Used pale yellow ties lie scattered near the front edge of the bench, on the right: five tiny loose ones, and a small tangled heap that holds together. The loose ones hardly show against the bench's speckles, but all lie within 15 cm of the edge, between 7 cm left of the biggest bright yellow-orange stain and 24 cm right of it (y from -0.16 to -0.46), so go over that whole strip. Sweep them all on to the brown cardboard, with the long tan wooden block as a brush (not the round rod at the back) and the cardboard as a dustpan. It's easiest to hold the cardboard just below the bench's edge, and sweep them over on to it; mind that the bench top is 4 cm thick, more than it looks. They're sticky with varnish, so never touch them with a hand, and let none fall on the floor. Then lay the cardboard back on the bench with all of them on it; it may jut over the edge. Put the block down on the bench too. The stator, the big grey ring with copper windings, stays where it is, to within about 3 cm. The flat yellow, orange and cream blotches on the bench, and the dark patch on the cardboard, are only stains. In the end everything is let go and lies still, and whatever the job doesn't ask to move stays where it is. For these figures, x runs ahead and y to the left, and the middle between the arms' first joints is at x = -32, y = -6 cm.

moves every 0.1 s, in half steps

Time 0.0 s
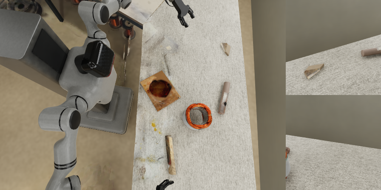C575 R533668195579559515520499402066e433652203 L567669402567559456446500416066e474656428

R500506504494492503490
R501514510490484505490
R504520516487476509493
R504522518483470510500
R504522518483468510500
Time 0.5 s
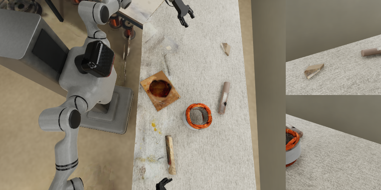C575 R533673198572566523539490408057e437648202 L567669402567559456446500416066e474656428

R504522518483470510500
R504522520483470510500
R504522518481468512500
R504524518481468512500
R506520518481470510500
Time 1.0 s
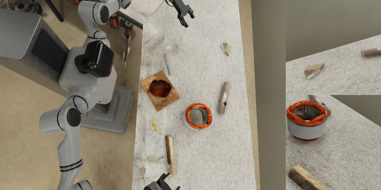C575 R534680203557577529564480426057e447642202 L567669402567559456446500416066e474656428

R504522518483470510500
R504522518483468510500
R504522518481468510500
R506522518481470510500
R506522518481470512500
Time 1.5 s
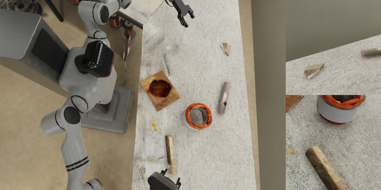C575 R535687207541586529584477451057e458637204 L567669402567559456446500416066e474656428

R504522518481468512500
R504520520483468510500
R504524520483470510500
R504526520481468510500
R504524520483470510500
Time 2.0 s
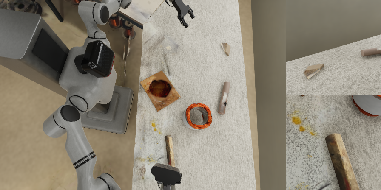C575 R535693211526594523596479481057e468633209 L567669402567559456446500416066e474656428

R503514514491482507500
R503512512493486507500
R501514510491484507500
R501512512490482505500
R501510510492486505500
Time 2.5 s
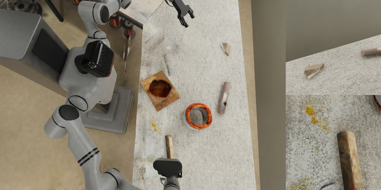C575 R536696213518597519598483496057e474632213 L567669402567559456446500416066e474656428

R501512508492486505500
R501512510490486505500
R501512508492488505500
R501506506496492502500
hold
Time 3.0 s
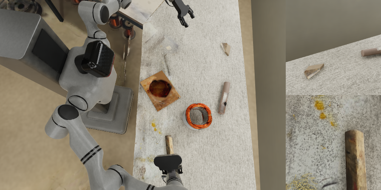C575 R536698215514598515599485506057e476632215 L567669402567559456446500416066e474656428

hold
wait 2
R510520495501498494500
R519534492501496490500
R517536490501498490500
R512528499501498494500
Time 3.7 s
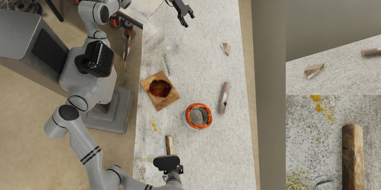C575 R539703214519597515598480509057e475635214 L567669402567559456446500416066e474656428

R506526501
R506522503
R502520502
R502518502
R502516500
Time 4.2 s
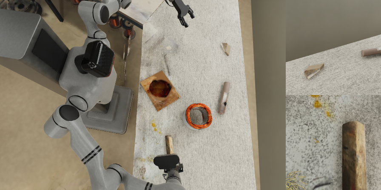C575 R540708214519597516597479509057e475638215 L567669402567559456446500416066e474656428

R502516500
R502516500
R502510500
R500504498
hold
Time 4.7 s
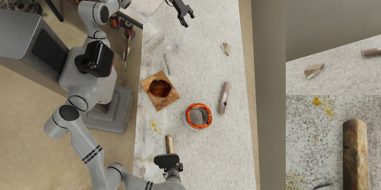C575 R541710215519597516597479509057e475639215 L567669402567559456446500416066e474656428

hold
hold
R502500500500500498460 L500500500500500500479
R500500500500500498460 L500500500500500500479
R500500500500502500460 L500500500500500500486
R500500500500502500470
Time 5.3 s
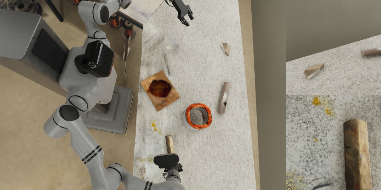C575 R541710215520597516597479508031e475639215 L567669402567559456446500416046e474656428

R500502500500500500470
R500502500500500500471
hold
R497476510
R494448521
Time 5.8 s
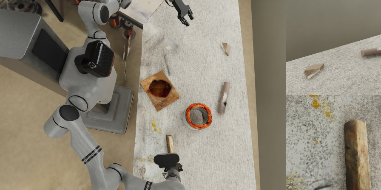C575 R540708216519597515598480508027e475639215 L567669402567559456446500416045e474656428

R494448545500496498473
R496462561500494496476
R491476569502492498476
R489488569502492498476 L489504491502502496500
R491494573502494498490 L480508482503504492500
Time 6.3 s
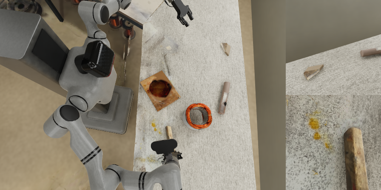C575 R539700231521596517597477512025e474640214 L565669400568558456445502417045e472658427

R489498575502492498490 L474512480505506491500
R495500549502494498490 L483508488503504494500
R493500549500494498490 L476510482503504492500
R492500561500496498490 L465512471507508485500
R491498577502492498490 L456518464506510483500
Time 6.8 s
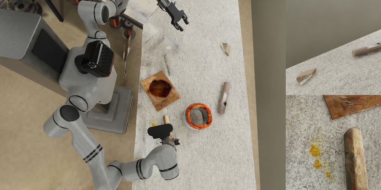C575 R537700246521596518596476516025e475644216 L558672394571554455440513421045e465666424

R495498551502494498490 L474514478503504492500
R495498551500494496490 L472514479503504492500
R494498563500494496490 L463514471507508485500
R491498577502490498490 L454518464506510483500
R495498549 L472512479503504490500
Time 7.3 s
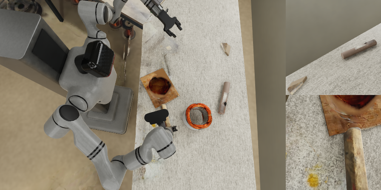C575 R535700261522595520594474520025e478646221 L550675387574548453437524426045e454675418

R497496551500494498490 L474512476501504492500
R496496563500494496490 L465512471507508485500
R494496581502492496490 L456516464506510483500
R497498551502494498490 L472512479501504490500
R503496552502492496490 L472512479501504492500
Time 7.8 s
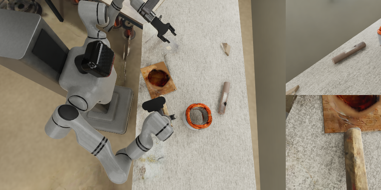C575 R534700274523595521593472524025e483647226 L542678381576542450436535432045e445681408

R508496564502494496490 L463512469507506485500
R508496582502490496490 L456516462506508483500
R507496554502494496490 L472510479501504492500
R515496551502494496490 L472510479501504492500
R526498558501492494490 L463514469507508485500
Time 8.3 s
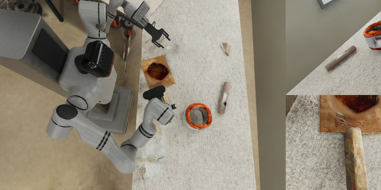C575 R537700288524594523591470529025e488647234 L533681374577536448437547439045e436685397

R529496576503488494490 L454518462507508485500e438500440
R519498548502492496490 L472510477503504492500e447490471
R526496544502492496490 L472510483503504492500
R541498548502492496490 L463512471507508485500
R550496561503490494490 L456516462505508485500
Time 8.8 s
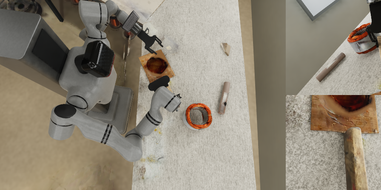C575 R545700301525593526587466536025e492645244 L524684366577530444439559448045e425684384

R530496543502492496490 L474510478501504492500e455482468
R532500541502492496490 L474510480501504492500e450474479
R540504542502492496490 L468514481505506487500
R541502546504492496490 L466514479503504490500
R532500539504492496490 L472510483503502492500e458470480
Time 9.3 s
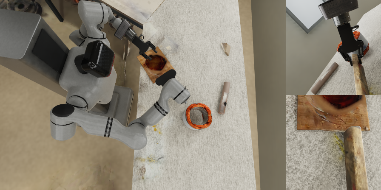C575 R554701310526592529583463542025e495642253 L516687359576524440443568454045e414679376

R521498526 L483506492
R514504521 L487508495502500498500
R514508517502496498490 L487506491502504496500e478482502
R513510515 L487504491500502496500e475478506
R509510511 L490506497502500498500
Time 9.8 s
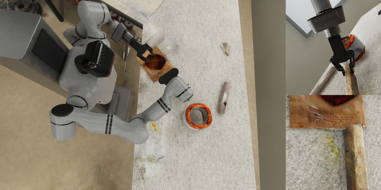C575 R558703314526592530582462544025e496641258 L513688356576522439445571456045e408674376

R509508513500498498490 L491506495502500498500
R509508511 L491504493502502498500e481482510
R509508511500498498490 L491504493500502498500e476476518
R509506511 L490506499502502498500
R505502508 L494504501
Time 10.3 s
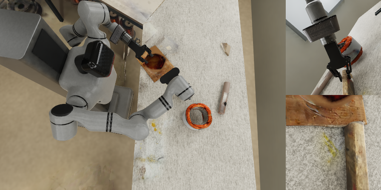C575 R560706316527591530581462545025e496641260 L511689355576521438446573458045e405671376

R501498506
R500498504
R500498504
R500498504
R500498504
hold
R497500486500502502490 L485506511505500493500
R493500469499508506490 L472514523511500487500
R482502456497514512490 L459520536514498481500
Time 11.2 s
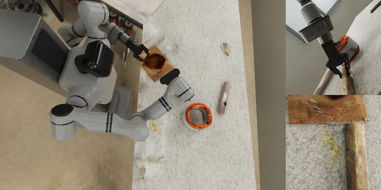C575 R559706312525592529583464542025e496641259 L507691358577519439451579463045e404670375

R476502456497516514490 L452522541518498476500e476472502
R481500472499510510490 L469514529511498485500e475468516
R473500474497512510490 L465518532511498487500
R459500472495516515490 L455520538518500478500
R467502475497510510490 L467516529511498485500e490486519
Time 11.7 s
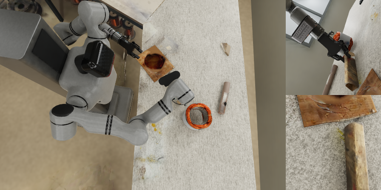C575 R552706306518595524591474533025e496641256 L497696367580513442467591475045e401666377

R469502473497512510490 L468512527510500483500e491486527
R459502468495516515490 L453522539518500478500
R467502473495512511490 L466516527511500485500
R471502469495512513490 L470516525511502485500
R464502459496518517490 L461526534518500476500e514508541
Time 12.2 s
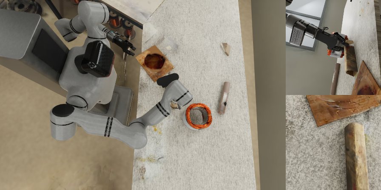C575 R543707299510598519596485522025e495641253 L487701375582506443484598488045e402666382

R473502468497514512490 L472520525513500485500e507502535
R481502472497510508490 L487530509507502489500
R481500472497510508490 L493542507509502485500
R483500469497510510490 L496542504507502487500
R486500475499508508490 L498530502507502489500
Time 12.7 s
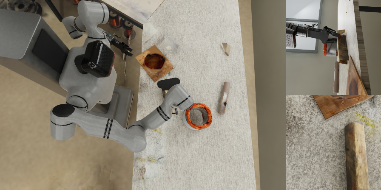C575 R538707293504599515599494513025e495641251 L483710378583502444496600497045e407670389

R490500483498506504490 L498520500505500493500
R492500485498504504490 L508512495
R492500485498504504490 L515508491e505502508
R492500485498506504490 L515508491502502498500e505500510
R493500487500504504490 L512508495
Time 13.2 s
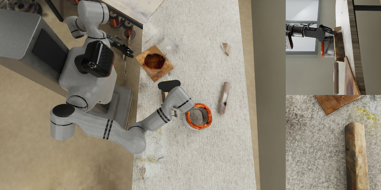C575 R537707290502599514599497510025e495641249 L485713377582501443499600499045e409672391

R493500487500504504490 L514508495
R493500487498504504490 L513508491500500498500
R495500486498504504490 L513506491
R497500490 L507504493
R497500494 L504502498
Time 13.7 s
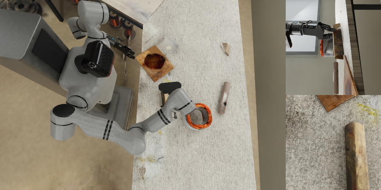C575 R536707288500599514600499507025e495641249 L487714375582500443500600500045e410673391

R498498496
R498498496
R500500496
hold
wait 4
R500500500500500500520 L509500493
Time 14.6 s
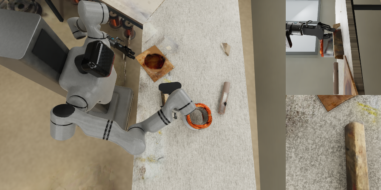C575 R536707287499599514600500507025e495641249 L487714375582500443500600500045e410673391

R500500500500500500520 L519500486
R500506500494500501518 L521498484
R500512498488498499505 L517500486
R498512502488498499500 L515500489
R498510504492498499500 L511500491e497494508
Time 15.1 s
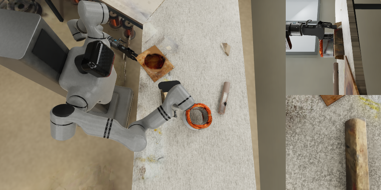C575 R536709287500600508600500508044e495641252 L492714371582500443500600500045e410674389

R498510502490498499500 L511500493e495492513
R500512502488496499500 L510498499
R498514504488496499500 L512498495502502500500
R498512504490498499500 L509498493
R500506504 L506500495
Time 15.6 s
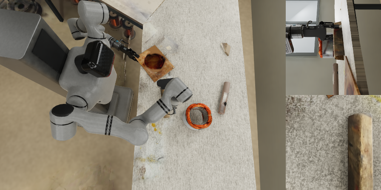C575 R535711287500600499600500509044e496641256 L495714370582501443500600500045e410673390

R500502504
hold
hold
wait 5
R500500500500500500460 L500500500500500500460
R500500500500500500460 L500500500500500500460
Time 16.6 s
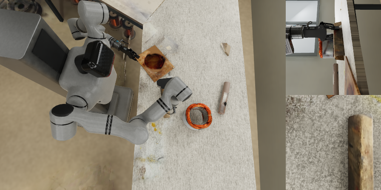C575 R536712287501600498600500509030e496641256 L495714370582500442500600500022e410673390

R500500500500500500469 L500500500500500500468
R500500500500500500473 L500500500500500500488
R500500500500500500473
R500502500500500500473
R500502500
R506492475500504500490 L485500495500504498497
R512482453500506500490 L473500491500508498497
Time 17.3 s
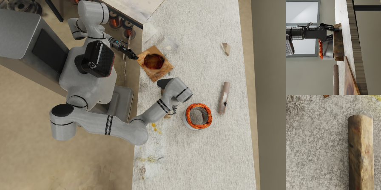C575 R536711285501600498600499509028e496640255 L493715369581500441500600500004e410673390

R511484431500510500490 L465498489500512498497
R505492425500512502490 L463498490500514496497
R500498422500512502490 L463500490500514496497
R499498450500508500490 L477500492500508498497
R499498450500508500490 L479498492502508498497
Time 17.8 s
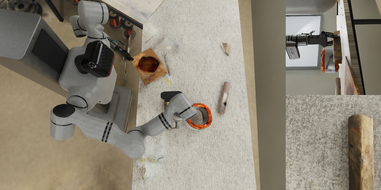C575 R537710269500600498600500501028e494640245 L485715367575498434502600500004e412673395

R500498438502508500490 L471498489502512498497
R502498419500512500490 L465500487500516498497e509494531
R501496448500508500490 L477500494500512498497e508494525
R501496452500510500490 L482498498502510500497
R500498438502514500490 L477498492502512498497
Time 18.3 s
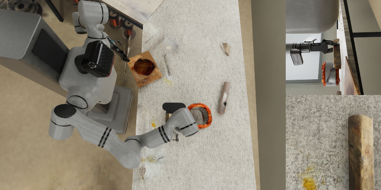C575 R538710255500600498600500494028e491640237 L479715364567497426503600500004e414673399

R500498420500518500490 L471498489502516498497
R499498448500512500490 L481498494500510500497
R499498450500514498490 L481498494500510500497
R498498438502520498490 L475500488502514498497
R496498420500526500490 L471500489502518498497
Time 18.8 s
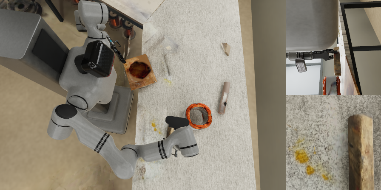C575 R537710239500600498598500479028e488639230 L472715361558497419504600500004e416673402

R495496422500528500490 L469500487500518500497
R495496424500530498490 L466498485502518500497
R496498434500526498490 L471498487502516498497
R493498432500528498490 L466498483502516498497
R491496431500532498490 L462500478500520500497
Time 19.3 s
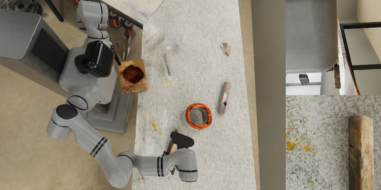C575 R536710222500600498590499456028e484637224 L464715357545498411505600500004e417672405

R490496441498526500490 L470498483500516500497e506490520
R487496447500528500490 L470498479502516498497e502488516
R484496443500534498490 L463500471502518498497
R478496438500538498490 L456504462502520500497
R472498442500538498490 L458506460502518500497
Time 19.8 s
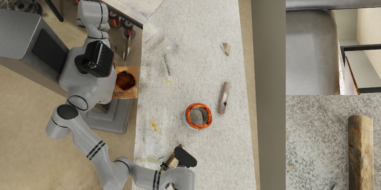C575 R531710208500600497573498432028e481636220 L455715349530498405505600500004e418671407

R471498451500540498490 L476524462500510502497
R470498455498538500490 L493540465500502504497
R464498461498538500490 L503548464500500504497
R461496466500538498490 L501546464500500504497
R453498470500536500490 L508540459498500504497
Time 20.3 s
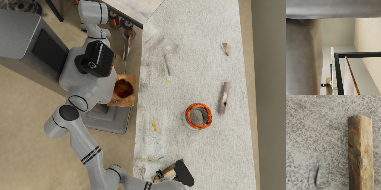C575 R523710199500600496545496411028e473638213 L452725340528500404501600500004e421676403

R447498473500538500490 L514536456498502504497
R438498482500538500490 L525520451
R428498485498536500490 L531504451
R421500494498532502490 L530498457
R420500500498530502490e426506467 L526500461
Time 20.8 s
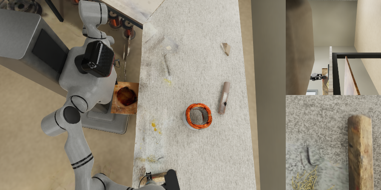C575 R508709196499600495514495401028e460642206 L459729329527500404500600500004e423680398

R432500503500524500490e435498474 L523498468500502500497
R444500499500518500490 L519498472
R454500500498516500490 L516500476
R458500502498514502490 L514498479e502500504
R466498501500510500490 L513498485e503498508
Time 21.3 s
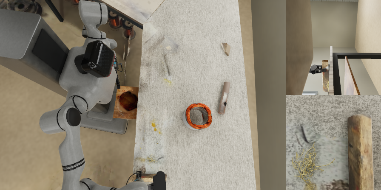C575 R496710198498600495498495400028e448643202 L463729322525500403499600500004e423680396

R472498501500508500490e469484489 L511500493
R478498500500506500490e475478490 L507500493
R486500497 L509498489
R488504497 L509498487
R488508501500502500490 L509498487
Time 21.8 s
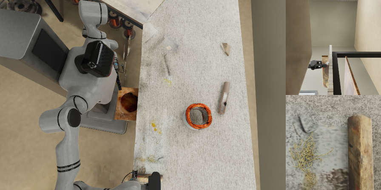C575 R491711198498600495495495400028e443642201 L465729320526500403499600500004e423680396

R490508503 L509498487500502498497e507500507
R490508503e490492497 L509498489e507500511
R492504501e494490497 L508500497
R494502501
R494504501
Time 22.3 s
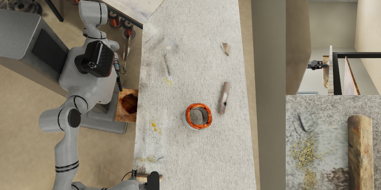C575 R491711198499600495494495400028e441641200 L466729318525500403500600500004e424681397

R494504501
R494502501
R494502501
R494504501
R494504501
R494502501
R494500501
R495500507
R495500511
R499500528
R502500544
R508500560
